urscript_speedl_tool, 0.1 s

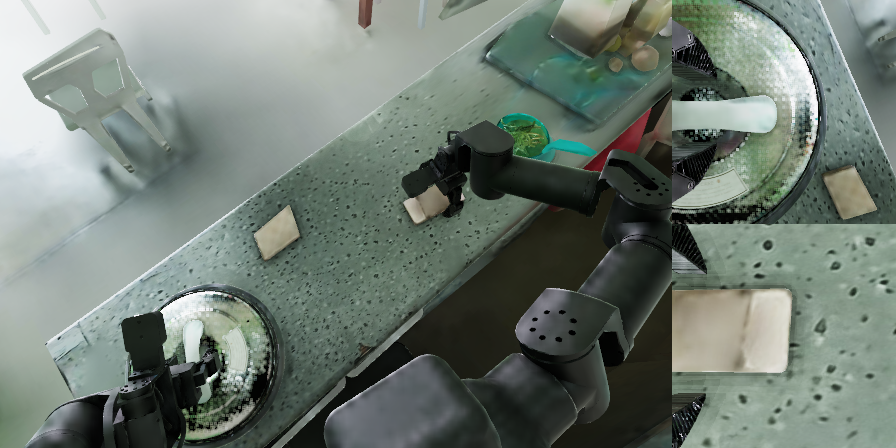R 267 998 471, 0 100 0, -48 0 88, 101. L -266 791 44, -9 93 36, 97 1 23, 56. Camera 1010, 0 93 37, 100 0 0

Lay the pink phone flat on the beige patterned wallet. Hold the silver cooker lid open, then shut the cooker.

speedl(in_tool([0.003, 0.000, -0.006, -0.01, -0.02, 0.03]), a=5) # right
rq_move(109) # right
speedl(in_tool([0.000, -0.009, -0.007, 0.04, -0.01, 0.00]), a=5) # left
rq_move(220) # left
